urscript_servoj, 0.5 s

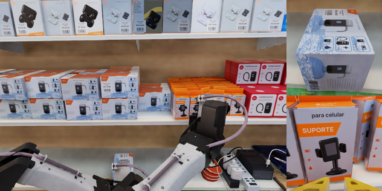R joints -43 56 64 -11 -37 -2, 300 -369 328, 100 -9 -3, -9 -100 1, 12. L joints -71 100 61 -8 -68 -45, 274 -83 75, 96 7 -26, 7 -100 -1, 93. Camera -321 -173 577, 96 1 -26, 1 -100 0
servoj([-0.7460, 0.9816, 1.1236, -0.1854, -0.6459, -0.0354]) # right
rq_move(222) # right
servoj([-1.2388, 1.7530, 1.0566, -0.1323, -1.1937, -0.7804]) # left
rq_move(3) # left

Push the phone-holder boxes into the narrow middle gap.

servoj([-0.6810, 0.9684, 1.0927, -0.1447, -0.5610, -0.0045]) # right
rq_move(223) # right
rq_move(0) # left
